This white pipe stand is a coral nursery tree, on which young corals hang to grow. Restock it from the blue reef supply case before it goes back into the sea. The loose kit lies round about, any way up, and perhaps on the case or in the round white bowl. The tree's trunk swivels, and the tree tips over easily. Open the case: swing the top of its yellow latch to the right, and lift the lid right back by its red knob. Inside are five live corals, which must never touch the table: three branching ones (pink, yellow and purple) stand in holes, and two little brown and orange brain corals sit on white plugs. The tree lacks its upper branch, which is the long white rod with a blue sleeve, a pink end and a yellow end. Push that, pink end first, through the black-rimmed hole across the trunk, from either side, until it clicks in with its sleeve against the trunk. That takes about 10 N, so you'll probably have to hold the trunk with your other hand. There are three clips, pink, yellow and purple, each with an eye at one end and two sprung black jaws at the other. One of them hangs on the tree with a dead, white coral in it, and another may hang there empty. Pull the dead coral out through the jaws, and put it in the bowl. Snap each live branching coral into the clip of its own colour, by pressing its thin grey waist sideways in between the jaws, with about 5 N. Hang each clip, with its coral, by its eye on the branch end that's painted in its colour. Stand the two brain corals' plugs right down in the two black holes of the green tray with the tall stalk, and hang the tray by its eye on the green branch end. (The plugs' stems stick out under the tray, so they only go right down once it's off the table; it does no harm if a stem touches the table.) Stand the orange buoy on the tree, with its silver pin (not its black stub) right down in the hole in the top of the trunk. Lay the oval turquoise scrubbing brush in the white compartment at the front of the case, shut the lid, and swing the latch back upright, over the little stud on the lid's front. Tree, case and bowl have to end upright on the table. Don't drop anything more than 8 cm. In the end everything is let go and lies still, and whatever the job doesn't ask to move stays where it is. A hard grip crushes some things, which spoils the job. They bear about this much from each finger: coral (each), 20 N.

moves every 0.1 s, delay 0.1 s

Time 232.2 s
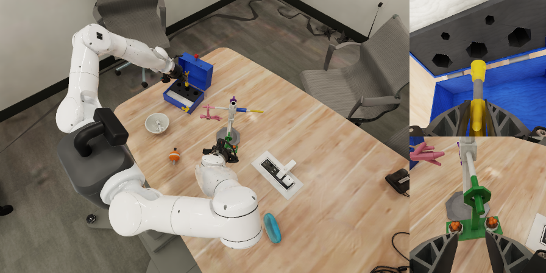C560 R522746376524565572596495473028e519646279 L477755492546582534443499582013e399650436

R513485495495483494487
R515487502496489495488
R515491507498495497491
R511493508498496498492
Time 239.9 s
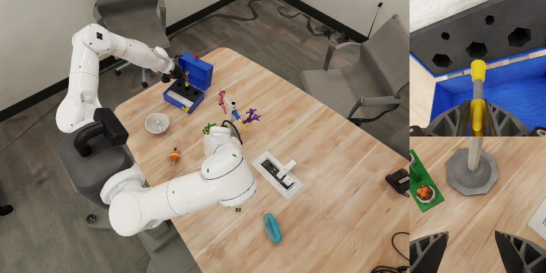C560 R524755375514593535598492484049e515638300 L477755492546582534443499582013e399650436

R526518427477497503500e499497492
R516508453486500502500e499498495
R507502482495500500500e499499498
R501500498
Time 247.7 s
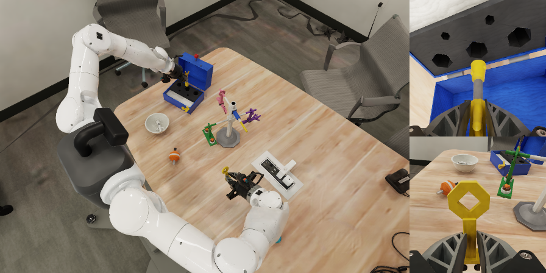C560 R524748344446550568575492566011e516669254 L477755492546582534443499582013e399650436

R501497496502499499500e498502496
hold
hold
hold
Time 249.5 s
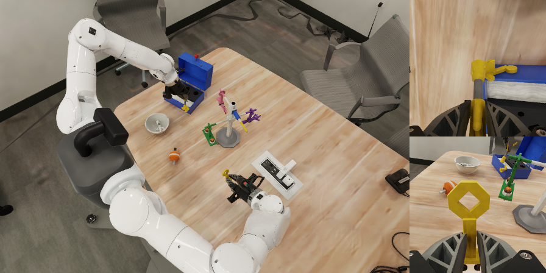C560 R524747342445549568573488567011e514670251 L476757453531595504423523560013e398644433

L503507463490493501500
L503507464489494501500
L503507465489494501500
L503506464489493501500
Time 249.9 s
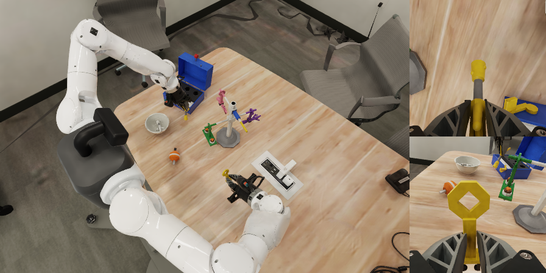C560 R524747342445549568573488567011e514670251 L477759439530595492417530548013e400644433

L503506464490494501500
L504506464490494501500
L504506463489494501500
L504505465489494500500e501510504
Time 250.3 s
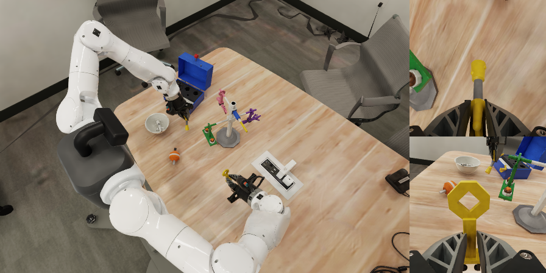C560 R524747342445549568573488567011e514670251 L479762422530593479412536532013e401647434

L505505465489494500500e501511505
L505505463489493500500
L505504465490494500500
L506503465489494500500
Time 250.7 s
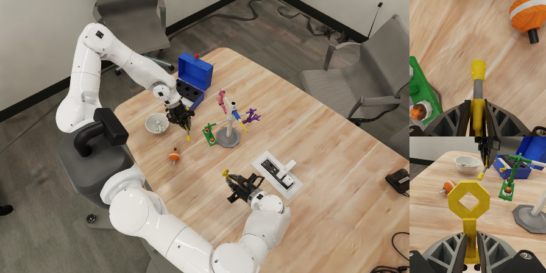C560 R524747342445549568573488567011e514670251 L480763410532590470410539519013e402650435

L508503464488493500500
L507504466489494500500
L508503466489494500500
L510502464488493500500
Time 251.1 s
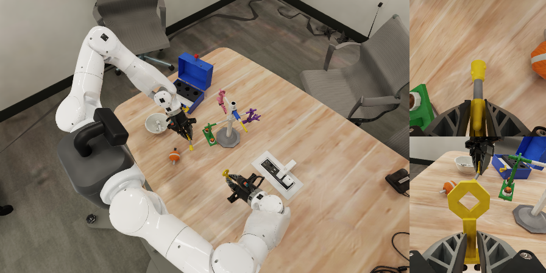C560 R524747342445549568573488567011e514670251 L484765395536583458409541501013e406655436

L510502467489494500500
L511502467490495500500
L514501466489494500500
L512501468489494500500
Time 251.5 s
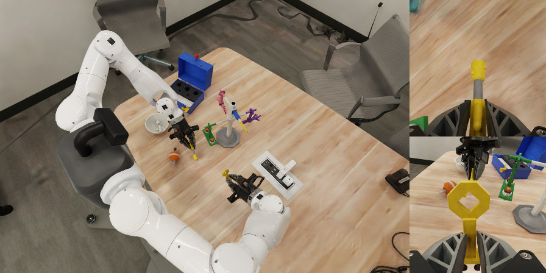C560 R524747342445549568573488567011e514670251 L488765384540577450409540488013e409659437

L513501470489494500500
L517500469488493500500
L516500472490494500500
L518500473490494500500
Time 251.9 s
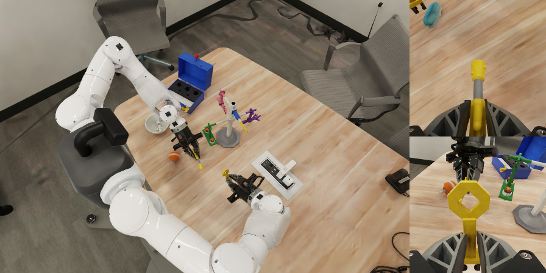C560 R524747342445549568573488567011e514670251 L493765372545568443411536472013e415666437

L521499472488493499500
L519499474490494499500
L521499476490494500500
L526498474488493500500
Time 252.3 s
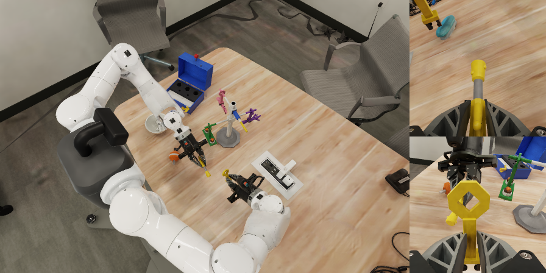C560 R524747342445549568573488567011e514670251 L501765361551559438414531459013e421673436

L524498477489493500500
L525498478490494500500
L528497479490493500500
L527498480490493500500
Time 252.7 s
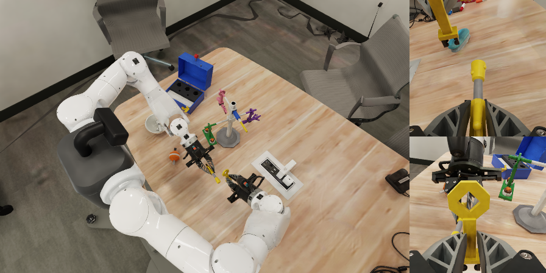C560 R524747342445549568573488567011e514670251 L511764353558550435419523446013e427680433

L516499487494496500500e507516495
L514499491496497500500
L516498492495497500500
L515498491495497499500
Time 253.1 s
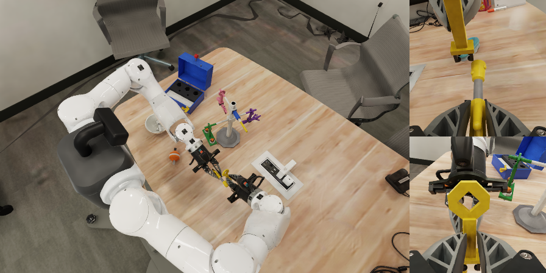C560 R524747342445549568573488567011e514670251 L520763347562544435423517438013e431687430

L512499492496498500500
L510499493496498500500
L508498494497498500500
L506499495
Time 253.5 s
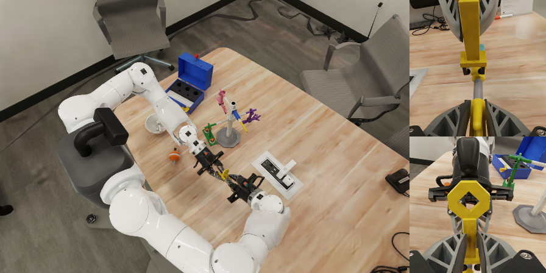C560 R524747342445549568573488567011e514670251 L523763345564540435425513435013e433690428

L506499496498499500500
L506500496
L506500495498499500500
L505499495
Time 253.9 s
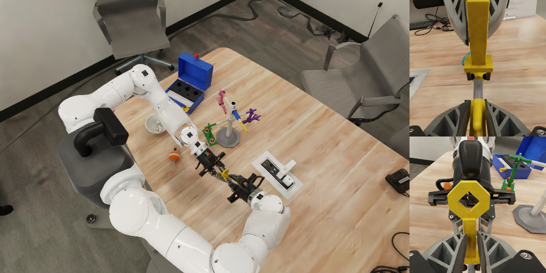C560 R524747342445549568573488567011e514670251 L526763344565539435426512434013e434691427

L502499497
L501499499
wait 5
L499495499
L497491499
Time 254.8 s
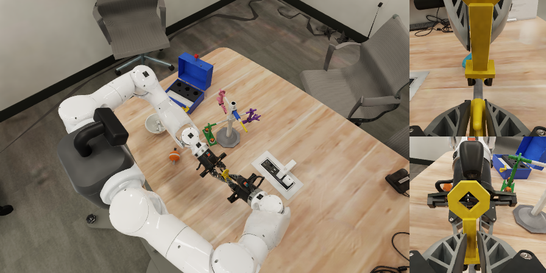C560 R524747342445549568573488567011e514670251 L526763343565539435426511433013e434691426

L497489501
L497490503
L498491503
L499492502
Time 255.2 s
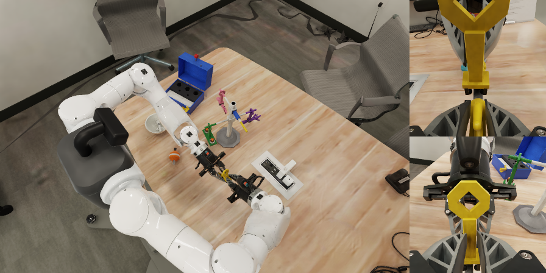C560 R524747342445549568573489567011e514670251 L525759343565539435426511433013e433689428

L498491501
L498490500
L500494500
L500499500
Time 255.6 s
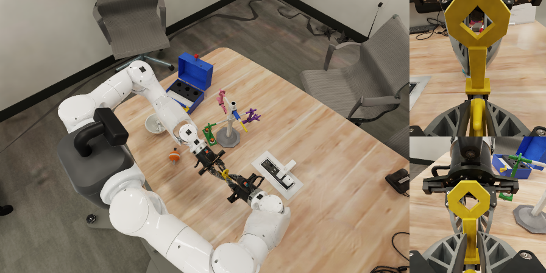C560 R524747342445549568573489567011e514670251 L525756343565539435426511433013e432687429

hold
hold
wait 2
L500500500499499500521
L500500500499499500521
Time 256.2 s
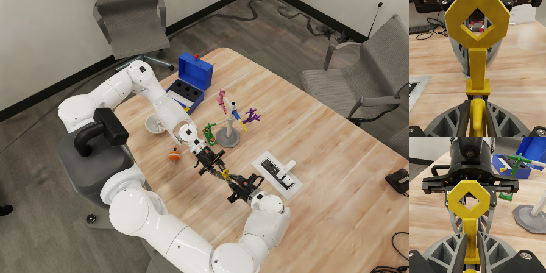C560 R524747342445549568573488567011e514670251 L525756343565538435427511433016e432687429

L499501500500500500513
hold
hold
hold
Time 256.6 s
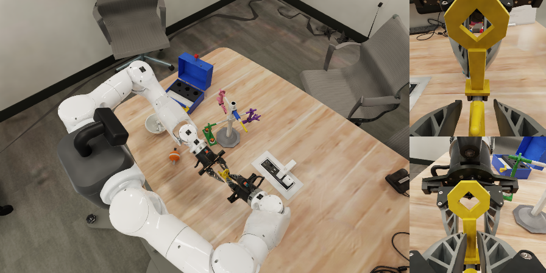C560 R524747342445549568573488567011e514670251 L525756343566538435427511433033e432687429

hold
L496498504
L492496508
L494496507
L494497506
L493497506
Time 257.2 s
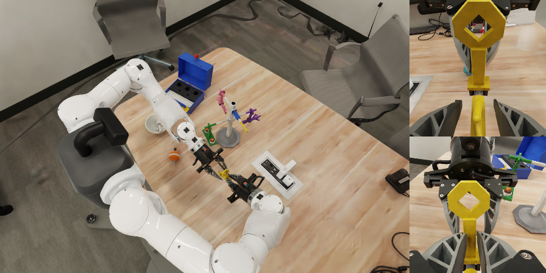C560 R524747342445549568573488567011e514670251 L522755346566538435427511433033e430686430

L493497507
L494496506
L494497505
L496498504
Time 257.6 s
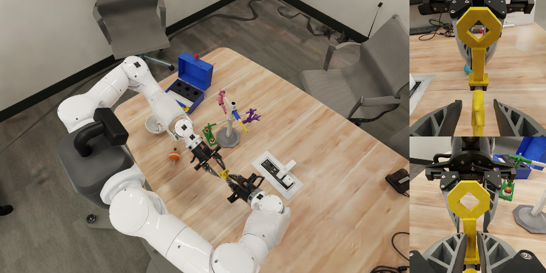C560 R524747342445549568573488567011e514670251 L520753348566538435427511433033e427685432

R501501501500500499500 L496498503
R502502502499501498500 L496498504
R502502502499502497500 L495498504
R501500502 L496498504
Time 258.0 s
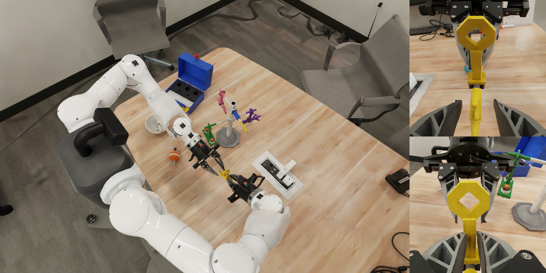C560 R525747342447550568574488566011e514670251 L519753350566538435427511433033e425684433

R500500502499501498500 L496498503
R501501502 L497499503
R500500502499501498500 L497499502
R501501502 L497499503
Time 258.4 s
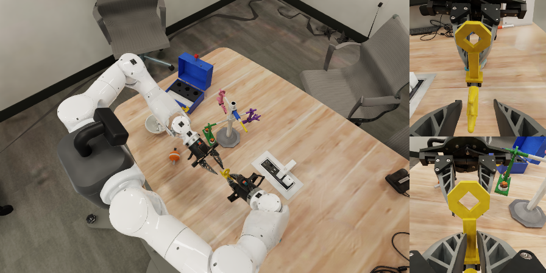C560 R526748343450553569575487565011e513670250 L517752351566538435427511433033e423683434

R501500502500501499500 L496499503
R501500502499501498500 L496499503
R501501501 L497498502
R500500502500501498500 L497498503
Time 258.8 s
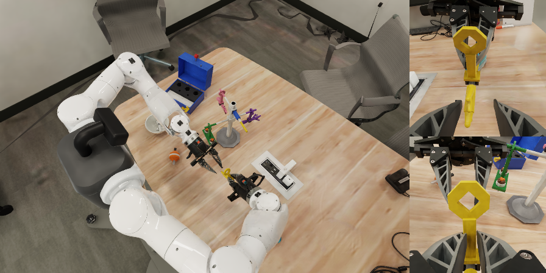C560 R526748343453555569576486564011e513670249 L516751352566538435427511433033e422682435

R501501502 L497499503
R500500502499501499500 L497499503
L497499502
L498499501
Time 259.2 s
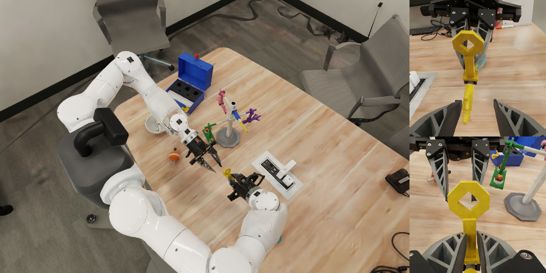C560 R527749344455557569577485562011e513670249 L515751353566538435427511433033e421682435

hold
hold
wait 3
R507498505500502500500e503500504
R522493520501507504500e509501515
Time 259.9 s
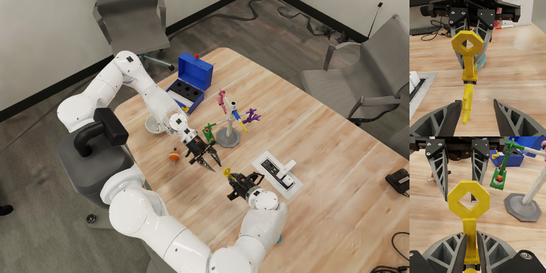C560 R527748344455557569577485562011e513670250 L515750353566538435427511433033e420681436

R538486540504512509500e517505529
R544482554507515512500e520512538
R541481560509516515500e518519539
R532483554510513515500e514521535
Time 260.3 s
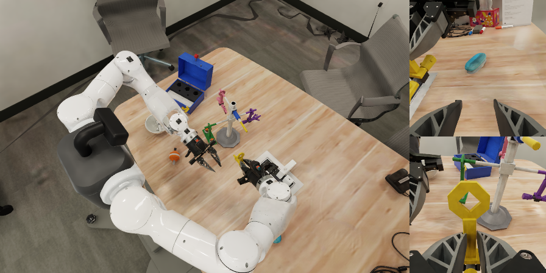C560 R544740365463542583590494544011e519673261 L515750353566538435427511433033e420681436

R519491535507508510500e508517523
R508498513503504504500e502508509
R502500502
hold
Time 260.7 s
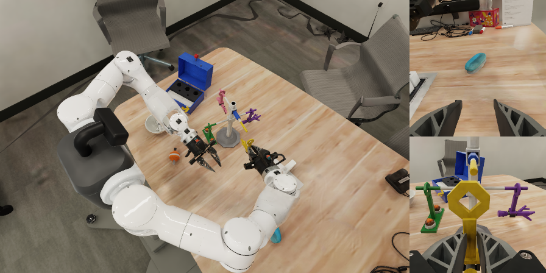C560 R549738373466533588593499537011e522678268 L515750353566538435427511433033e420681436

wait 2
R499497506
R497495511500499500500
R495494514
R496493514501499501500
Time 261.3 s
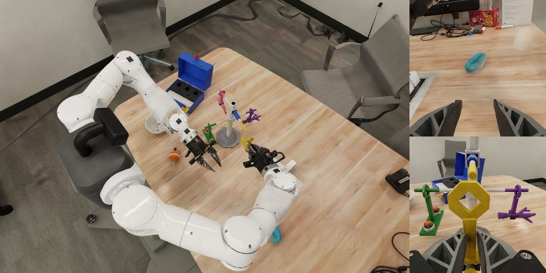C560 R548737376465533588593500537011e523678270 L515750353566538435427511433033e420681436

R498496508
R498498508
R497499508
R496497511
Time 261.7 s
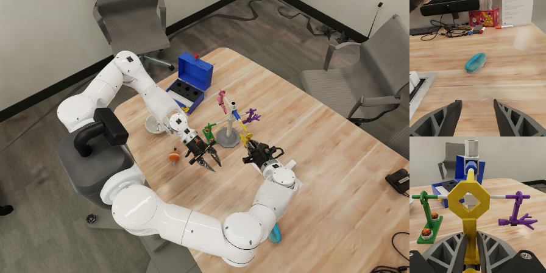C560 R547736380464532588593500538011e523678272 L515750353566538435427511433033e420681436

R497497508
R497498508
R497499507
R496499507
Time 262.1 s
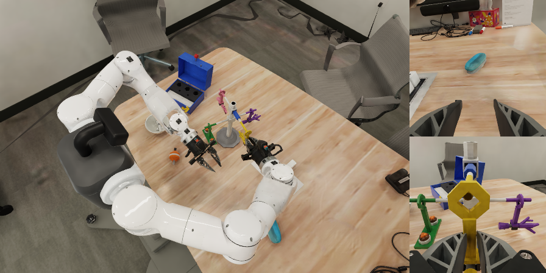C560 R546735383465532588593500537011e524677273 L515750353566538435427511433033e420681436

R496500507
R496500507
R497500506
R497500505
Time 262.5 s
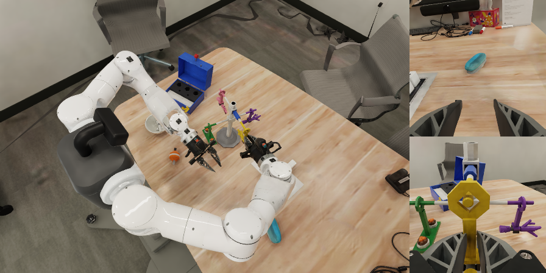C560 R545735385464532588593500538011e524677275 L515750353566538435427511433033e420681436

R498500505
R498500504
R498500505
R498501505
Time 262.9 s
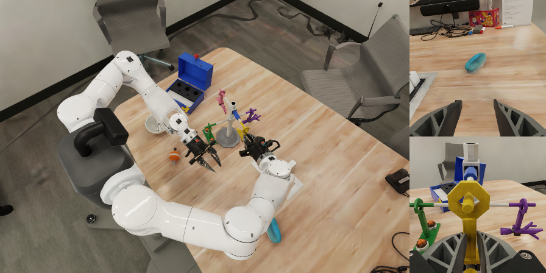C560 R545735387464532588593500538011e524677276 L515750353566538435427511433033e420681436

R497501505
R498501504
R497500504
R497500505
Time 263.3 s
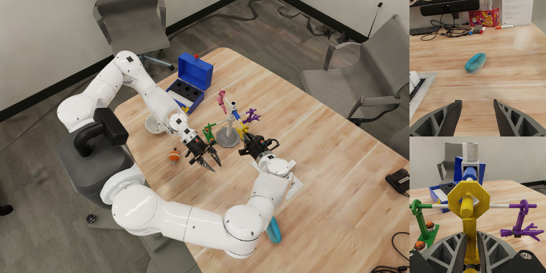C560 R544735388465532588593500538011e524678276 L515750353566538435427511433033e420681436

R497500505
R498500505
R498501503
R499501502
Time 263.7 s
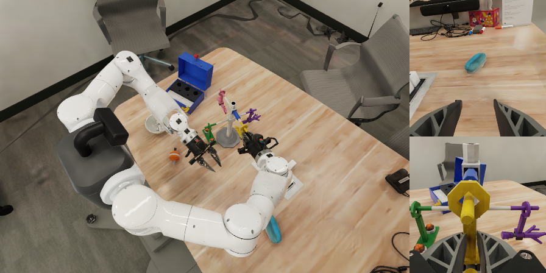C560 R543735390464532588593500538011e525678277 L515750353566538435427511433033e420681436

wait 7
R500501500
R500503500500499500500
R500502500500499500521
R500501500500499500521
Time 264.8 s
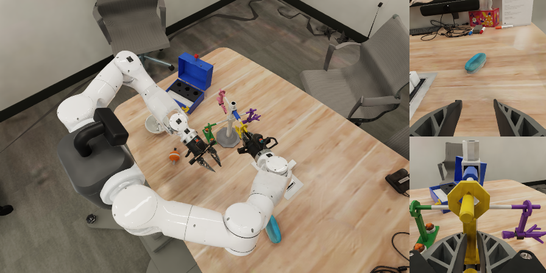C560 R543736390464532587592500538017e525678278 L515750353566538435427511433033e420681436

R500500500500500500514
hold
hold
hold
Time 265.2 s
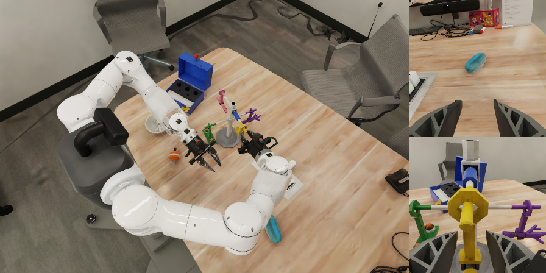C560 R543736391464532587592500538031e525678278 L515750353566538435427511433033e420681436

hold
R502498494
R505496489
R506495487
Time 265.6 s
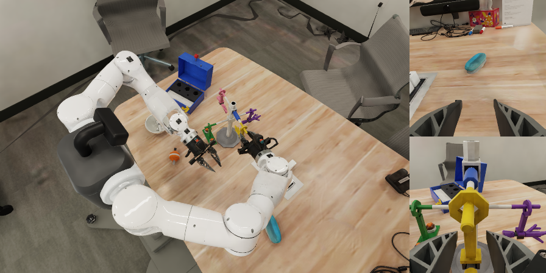C560 R544736389464532587592500538031e525678277 L515750353566538435427511433033e420681436

R504497491
R503497491
R504496489
R506496488
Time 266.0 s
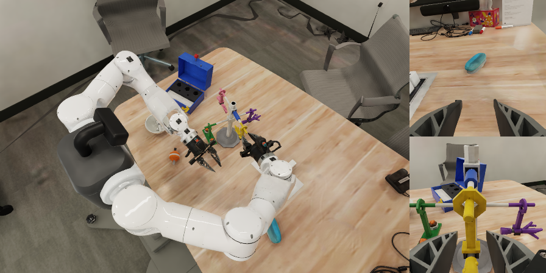C560 R545734385464532588592500538031e524677274 L515750353566538435427511433033e420681436

R505497490499500500500
R504497490
R504497491
R503498492
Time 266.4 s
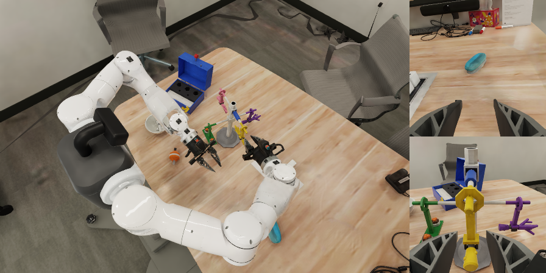C560 R547732381464532587592501538031e523676272 L515750353566538435427511433033e420681436

R503498493499499500500
R503499493496500499500
R504500493494501499500
R503500494495500499500
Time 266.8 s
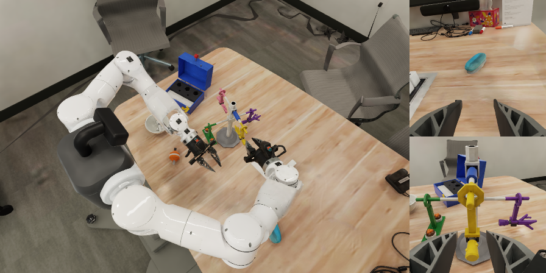C560 R548732378464536586592502538031e523675270 L515750353566538435427511433033e420681436

R502501495495499499500
R502501495495500500500
R503500496496500500500
R502500496496500499500
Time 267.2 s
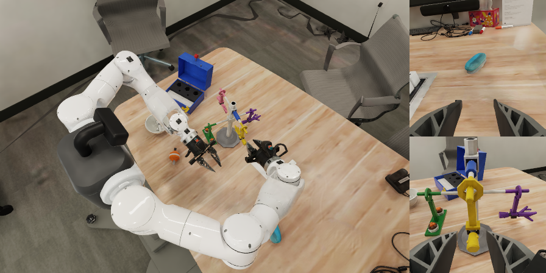C560 R549732376464542583592504538031e523673270 L515750353566538435427511433033e420681436

R502500497
R501500498497500500540
R502503496495500500540
R502502496495500499531
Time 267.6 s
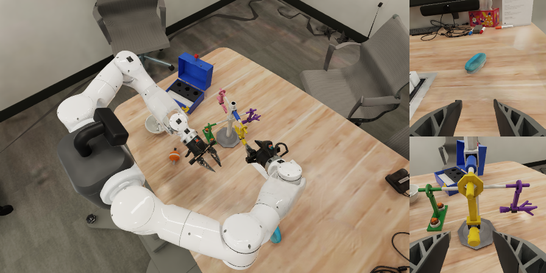C560 R550733374464547581592506538064e523672270 L515750353566538435427511433033e420681436

R502501497495500499512
R501501497495500499500
R501501497495500499500
R500502496494500500500
